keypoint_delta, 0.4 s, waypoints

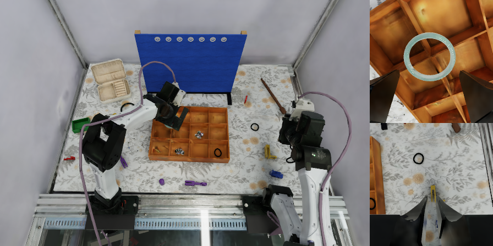R 363 761 402, 11 60 79, 99 1 -14, 13. L -67 908 524, 22 90 38, 87 0 -49, 92. Camera 981, 0 87 50, 100 0 0

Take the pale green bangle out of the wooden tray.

R500500500504501499495500500 L507508512507493510507494510
